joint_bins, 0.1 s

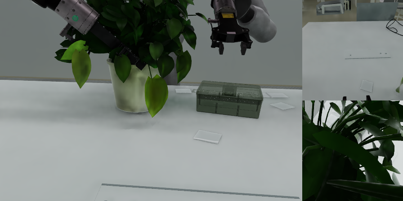R joints 60 29 -64 -64 24 6 78, 454 -33 132, -21 73 -65, 96 27 0, 7. L joints 6 35 22 -135 -58 40 56, 430 182 171, 87 -1 -50, -1 -100 1, 43. Camera 1047 41 245, -94 -7 -32, -8 100 1

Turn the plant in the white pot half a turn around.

133 129 119 129 135 125 125 0 128 128 128 128 128 128 128 158
